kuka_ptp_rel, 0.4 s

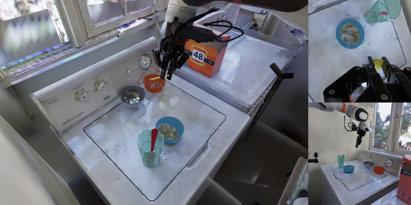R joints 6 21 -3 -73 23 90 26, 645 141 268, -10 37 -92, 43 85 30, 22. Camera 321 531 660, 48 -49 -72, -71 -70 0

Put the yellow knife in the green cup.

PTP_REL {A1 -0.30, A2 -0.79, A3 2.43, A4 -1.92, A5 15.30, A6 -5.94, A7 20.54}
GRIP(0.0)
